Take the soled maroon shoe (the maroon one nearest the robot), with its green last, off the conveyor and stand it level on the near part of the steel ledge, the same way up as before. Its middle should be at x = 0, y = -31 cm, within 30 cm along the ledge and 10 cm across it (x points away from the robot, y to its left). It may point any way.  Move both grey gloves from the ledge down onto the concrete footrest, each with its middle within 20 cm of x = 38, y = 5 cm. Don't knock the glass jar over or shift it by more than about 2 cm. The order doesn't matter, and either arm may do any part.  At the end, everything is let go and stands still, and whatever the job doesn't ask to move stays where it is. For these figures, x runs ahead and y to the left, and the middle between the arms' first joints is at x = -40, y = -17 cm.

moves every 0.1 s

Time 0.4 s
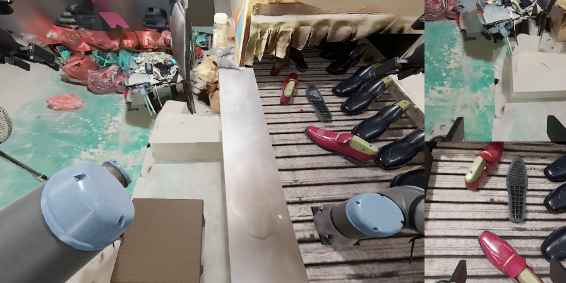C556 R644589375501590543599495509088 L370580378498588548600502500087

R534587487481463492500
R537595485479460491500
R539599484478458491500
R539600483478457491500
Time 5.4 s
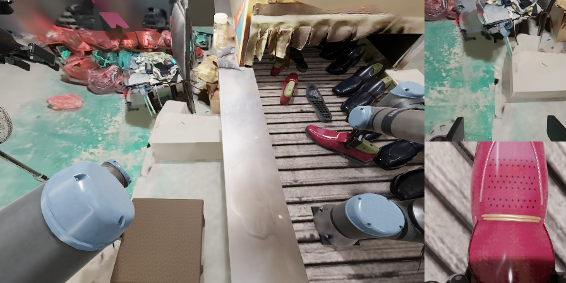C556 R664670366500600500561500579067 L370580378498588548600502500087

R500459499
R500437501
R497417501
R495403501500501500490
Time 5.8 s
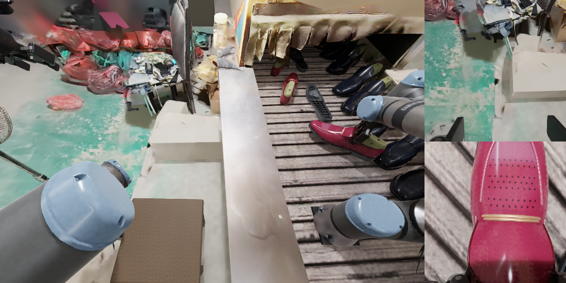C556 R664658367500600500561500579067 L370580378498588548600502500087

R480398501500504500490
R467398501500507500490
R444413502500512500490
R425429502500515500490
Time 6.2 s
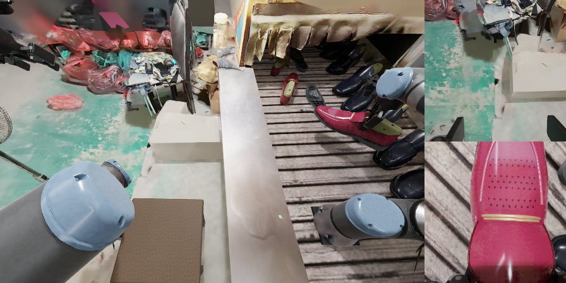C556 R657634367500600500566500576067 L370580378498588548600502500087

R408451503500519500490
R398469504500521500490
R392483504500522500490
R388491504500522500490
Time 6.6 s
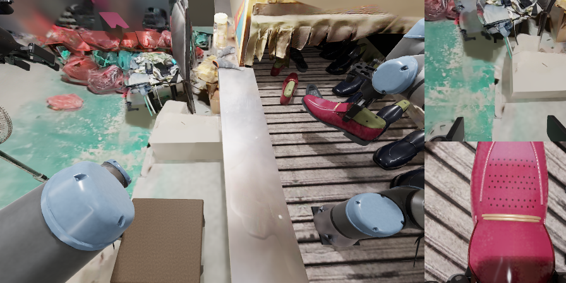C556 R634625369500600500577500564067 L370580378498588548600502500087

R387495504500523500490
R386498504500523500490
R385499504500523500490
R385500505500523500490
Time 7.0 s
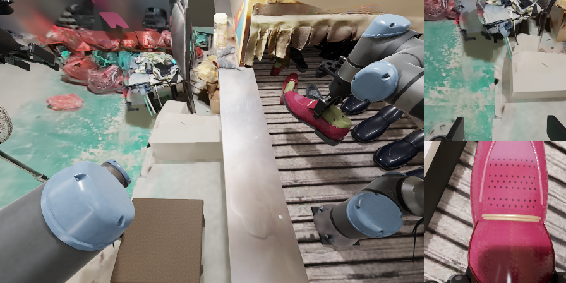C556 R607625370500600500588500548067 L370580378498588548600502500087

R384499505500523500490
R384500505500523500490
R384500505500523500490
R384500505500523500490
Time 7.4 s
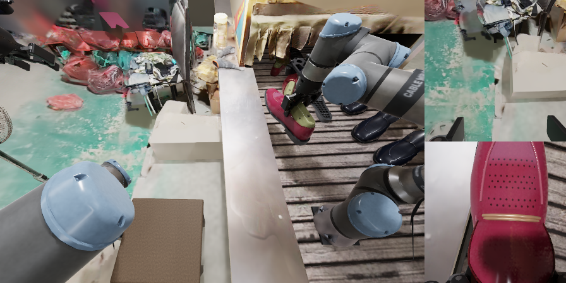C556 R579625372500600500595500530067 L370580378498588548600502500087

R385500505500523500490
R386500505500523500490
R397505505500521500490
R408509504500518500490
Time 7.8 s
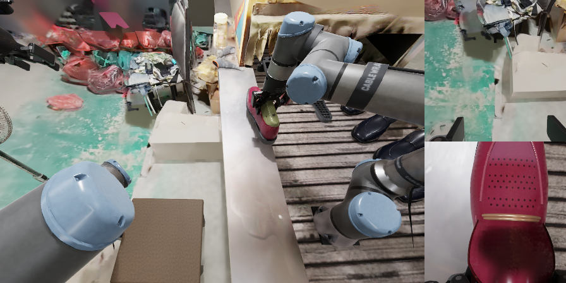C556 R553625374500600500599500512067 L370580378498588548600502500087

R434516503500513500490
R455520502500509500490
R474517501500505500490
R486512501
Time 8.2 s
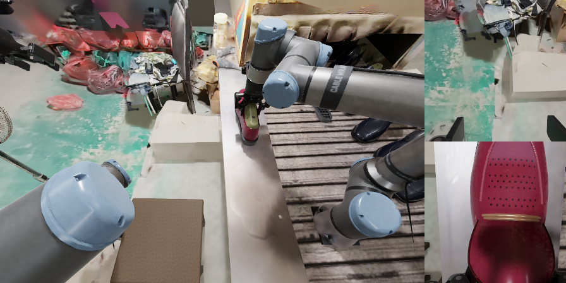C556 R540629374500600500600500503067 L370580378498588548600502500087

R493507500
R497505500
R499503499
R499502500
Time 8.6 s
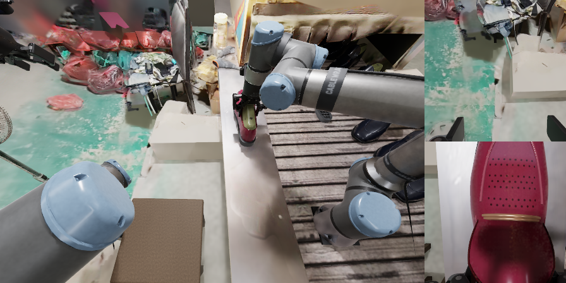C556 R539630374500600500600500502067 L370580378498588548600502500087

hold
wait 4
R500504500
R500509500
R500514500
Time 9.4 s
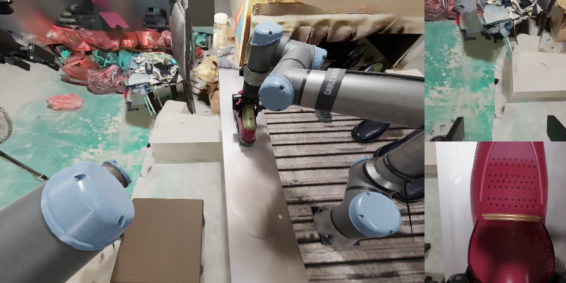C556 R539631374500600500600500502067 L370580378498588548600502500087

R501518500
R501515500
R501511500
R501507500
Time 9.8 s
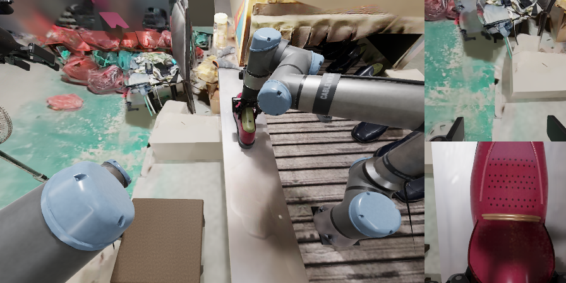C556 R539634374500600500600500502067 L370580378498588548600502500087

R501504500
R500502500
hold
hold
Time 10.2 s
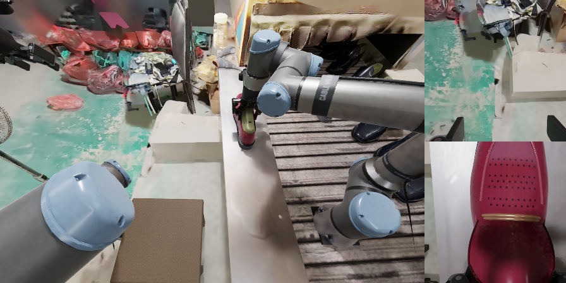C556 R539635374500600500600500502067 L370580378498588548600502500087

R500499500500500500521
R500498500500500500521
R500498500500500500521
R500498500500500500521
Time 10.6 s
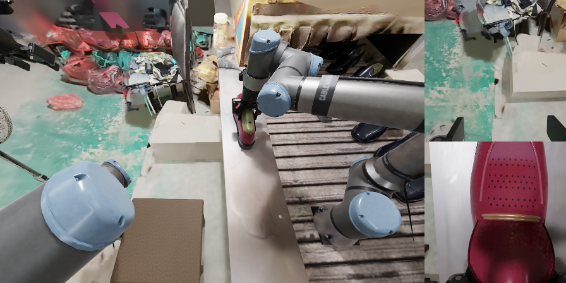C556 R539635374500600500600500502075 L370580378498588548600502500087

R500489500500500500520
R500482500500500500505
R500461500
R500442500
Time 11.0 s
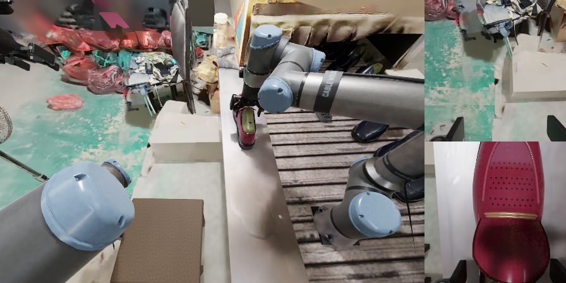C556 R539631374500600500600500502088 L370580378498588548600502500087

R509427497
R519417494
R530424490
R538434487
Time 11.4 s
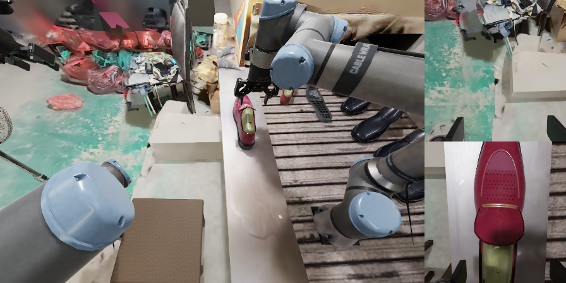C556 R542613373500600500600500502088 L370580378498588548600502500087

R536450488
R532463489
R522477493
R514486495
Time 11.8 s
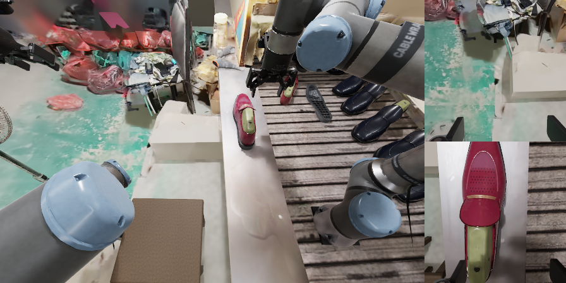C556 R550603371500600500600500502088 L370580378498588548600502500087

R508493498
R504497499
R502499500
hold
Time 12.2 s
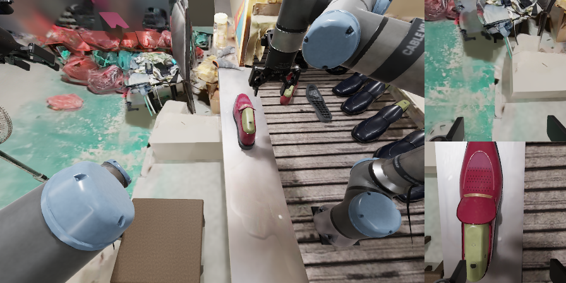C556 R551601370500600500600500502088 L370580378498588548600502500087

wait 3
L507502505500502500500
L514505510500504499500
L531510523501510499500
L546516535502514498500
L562522547502519497500
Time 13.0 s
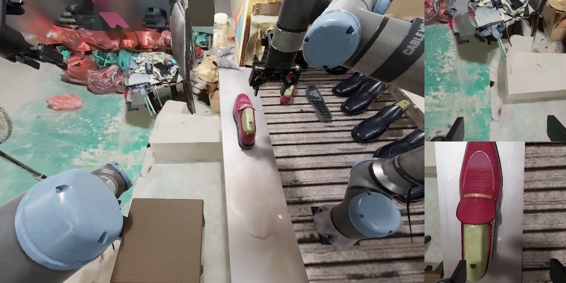C556 R551601370500600500600500502088 L377582383502587549600501494087

L573525555503523497500
L581528560503525497500
L586529562503526497500
L588530563503526497500
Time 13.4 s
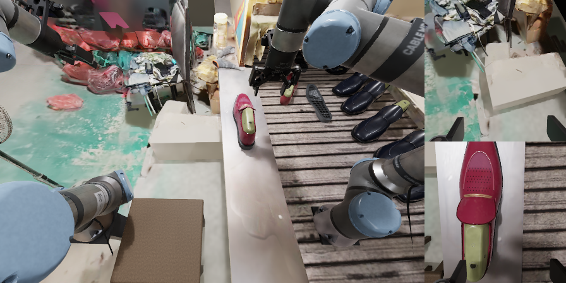C556 R551601370500600500600500502088 L395588397514586549597499474087

L589530563503527496500
L589530563503527496500
L589529564503527496500
L589529564503527496500
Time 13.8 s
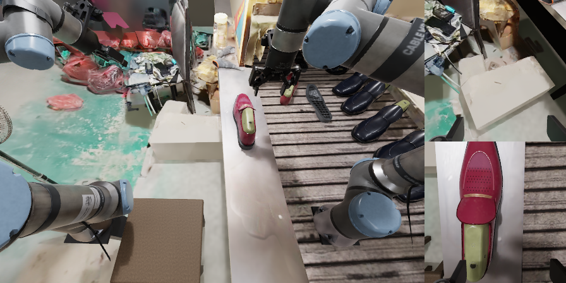C556 R551601370500600500600500502088 L416595412527584547588497453087

L589529564503527497500
L589529564504527497500
L589529564504527497500
L589529564504527496500
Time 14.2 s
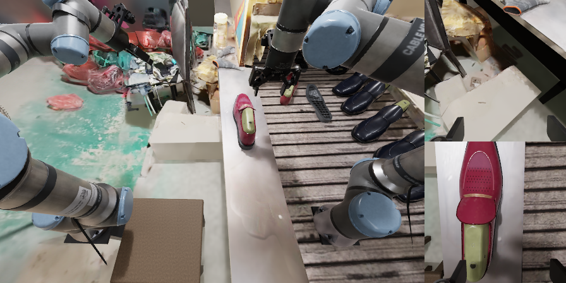C556 R551601370500600500600500502088 L437602427539582541576497435087

L589530564504527496500
L588530564503527496500
L588530564503527497500
L588530563503527497500
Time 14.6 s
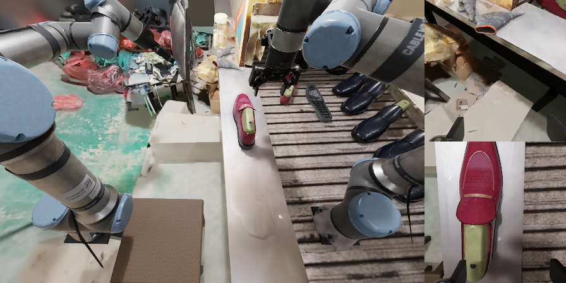C556 R551601370500600500600500502088 L458609443550580533559496419087

L588530563503527497500
L588530563503527496500
L588531563503527496500
L587530562503527496500
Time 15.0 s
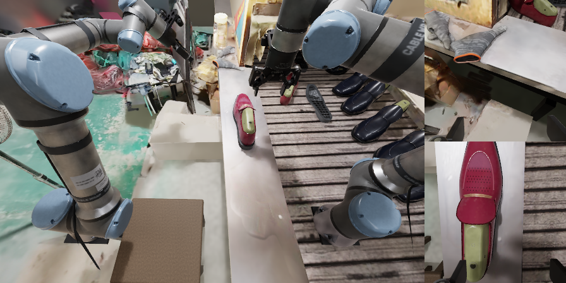C556 R551601370500600500600500502088 L479616458559577523539497408087

L586530561503527496500
L578528555503524497500
L570525549503522497500
L555521538502517498500
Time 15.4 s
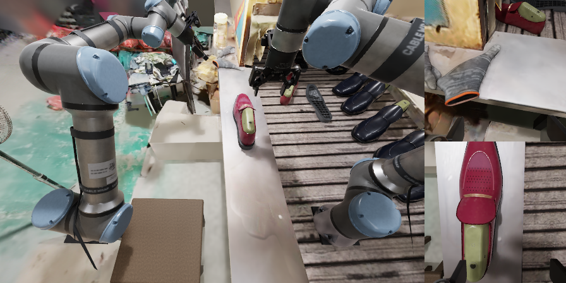C556 R551601370500600500600500502088 L498622472565575512520499402087

L543516529502513498500
L528511519501509499500
L517507511501505499500
L509504506
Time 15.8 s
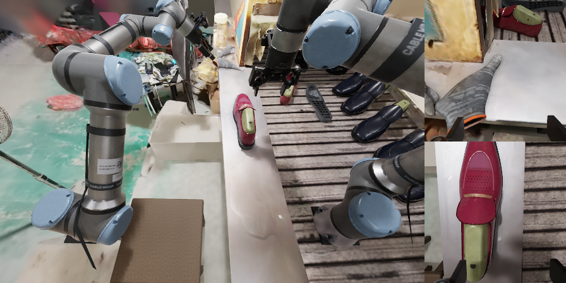C556 R551601370500600500600500502088 L506625477567574507511500401087

L505503503
L503502501
L502501500
hold
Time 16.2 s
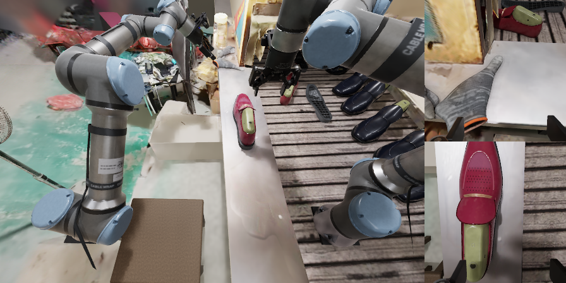C556 R551601370500600500600500502088 L507626478567574507510500401087

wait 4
L506503502
L513505504
L531511509500500498487
L547516514500500497487
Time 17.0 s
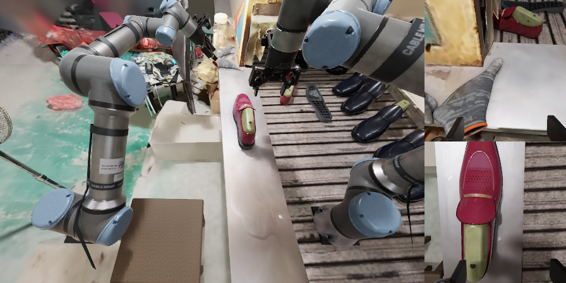C556 R551601370500600500600500502088 L510627479567574507510500401087

L563521519500500496477
L574524521500500495477
L572528520501500495480
L566531518501500496484
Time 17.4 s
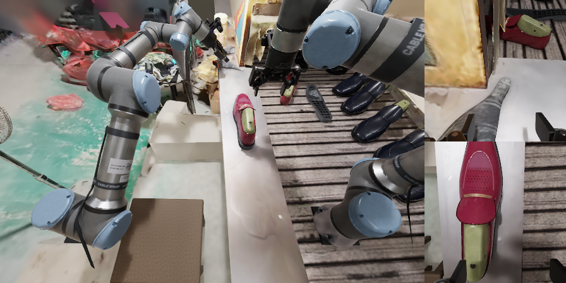C556 R551601370500600500600500502088 L526632483570571507510500401066

L553535513501500497490
L541539509500500498493
L528536506
L519532504
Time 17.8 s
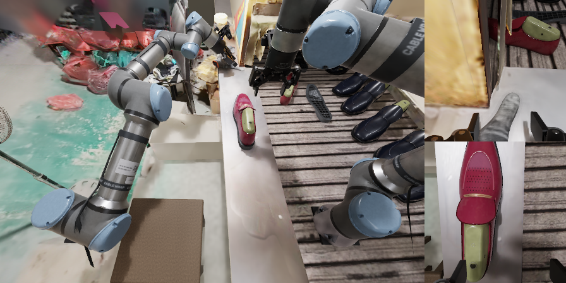C556 R551601370500600500600500502088 L537641486571570507510500400058

L511523501500500499460
L507515500500500499460
L503508498500500500460
L502506497
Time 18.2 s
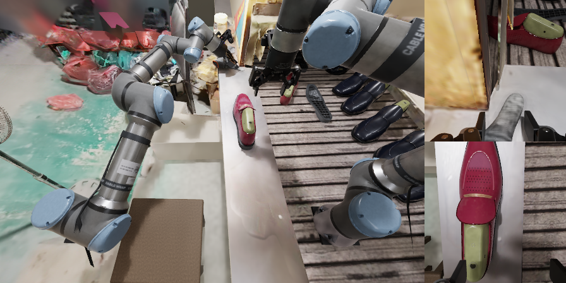C556 R551601370500600500600500502088 L539645486572569507510500400037

L501504497500500500460
L500502497500500500471
L500500497500500500482
L499500498500499500482
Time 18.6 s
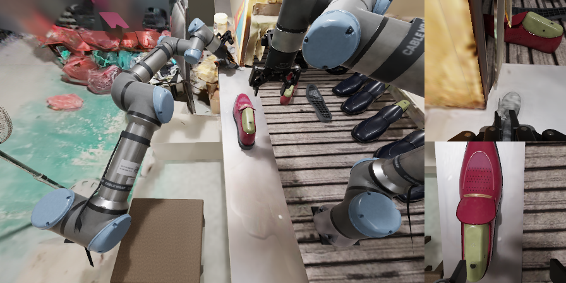C556 R551601370500600500600500502088 L539646485572569507510500400012

L499496499500499500488
L500491499500499500488
L499487499500500500488
L499482500
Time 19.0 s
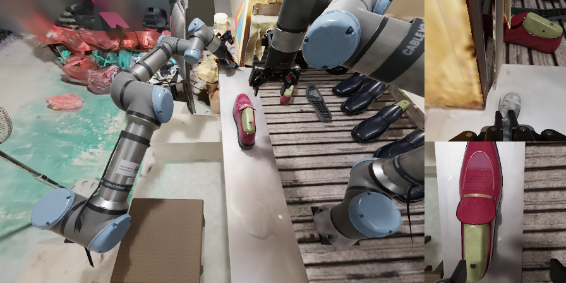C556 R551601370500600500600500502088 L539645485572569507510500401010

L492471498500500500490
L485460497501500500490
L476448495501500500490
L469441494
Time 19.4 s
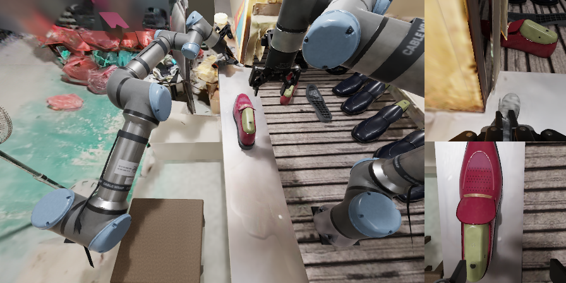C556 R551601370500600500600500502088 L537637484572569507510500400010

L470446494
L474452495
L481467497
L487478498
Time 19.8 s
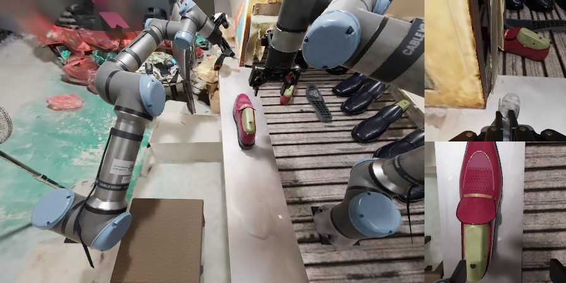C556 R551601370500600500600500502088 L531626483572569507510500400010

L492487499
L495493500
L497495500
L498497501
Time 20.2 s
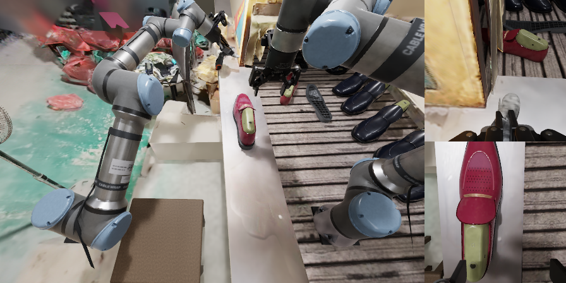C556 R551601370500600500600500502088 L530624482572569507510500400010

L498497501
L499498501
hold
hold
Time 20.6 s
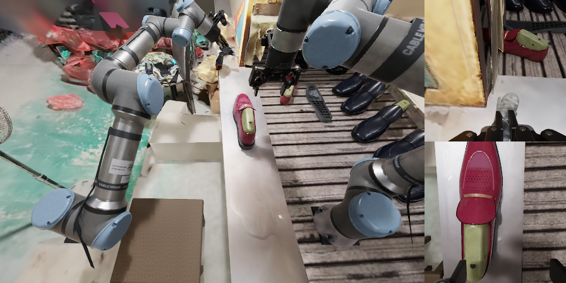C556 R551601370500600500600500502088 L529624483572570507510500400010

hold
hold
hold
hold
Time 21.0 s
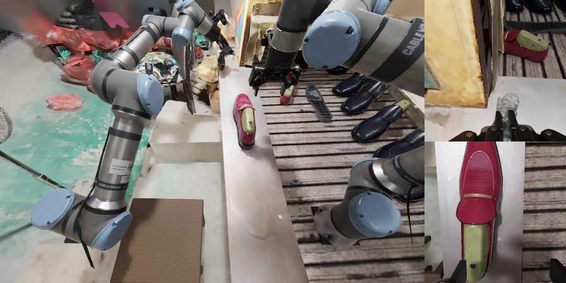C556 R551601370500600500600500502088 L529623483572569508510500401010

hold
L500502499
L500502499
L500502499
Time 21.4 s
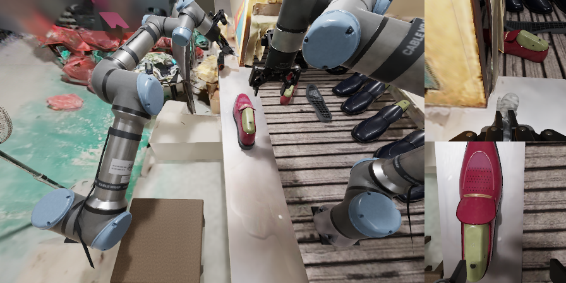C556 R551601370500600500600500502088 L529623483572569507510500401010

hold
hold
hold
hold
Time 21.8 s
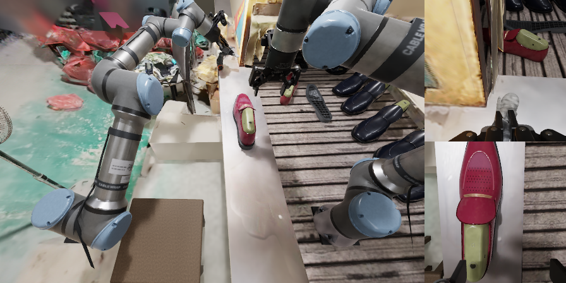C556 R551601370500600500600500502088 L529624483572569507510500400010

hold
hold
hold
hold
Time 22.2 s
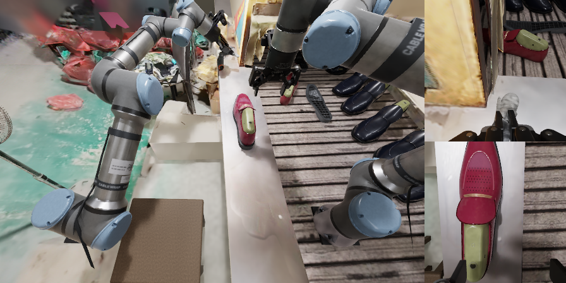C556 R551601370500600500600500502088 L529624483572569507510500401010

hold
hold
L491500499
L482499497
L460498493
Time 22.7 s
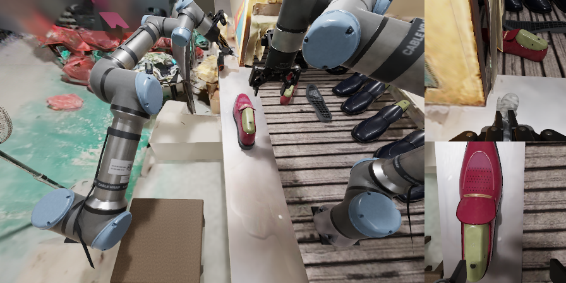C556 R551601370500600500600500502088 L528623482572569507510500400010

L439498491
L419497487
L405497484
L398504480500499500490
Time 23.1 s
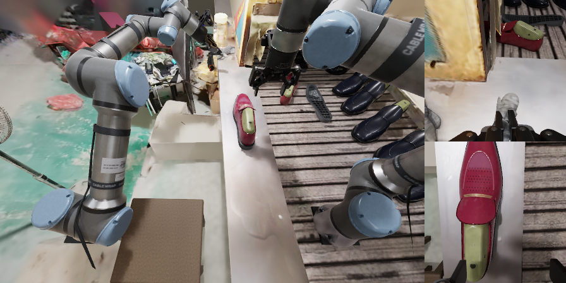C556 R551601370500600500600500502088 L510623480571570507510500400010

L394511478499498500490
L401529475499496501490
L407546473499494501490
L425566472499492502490
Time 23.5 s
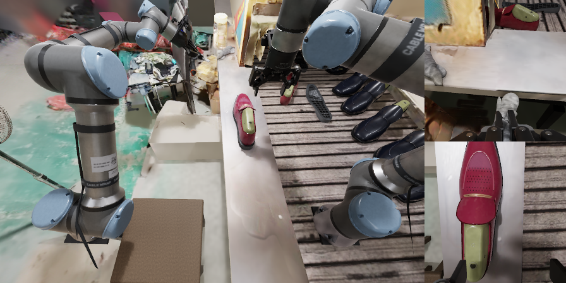C556 R551601370500600500600500502088 L486628475571570509513500401010

L439582471499491502490
L454594471499490503490
L465601472499489503490
L471605472499488503491
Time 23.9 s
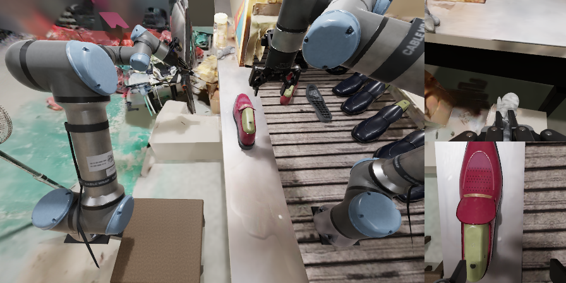C556 R551601370500600500600500502088 L474649468568571514521500402010

L475607473499488503491
L477610472499488503491
L478611473499488503491
L478611472499488503491
